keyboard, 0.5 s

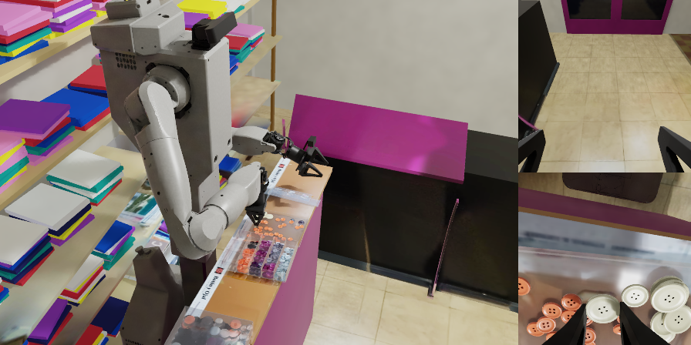R -9 1270 1535, 0 100 -1, 18 1 98, 26. L 247 1151 1707, 87 36 -33, -35 -1 -94, 89. Camera 1294, 0 56 83, 100 0 0

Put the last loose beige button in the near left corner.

R> r6 z15
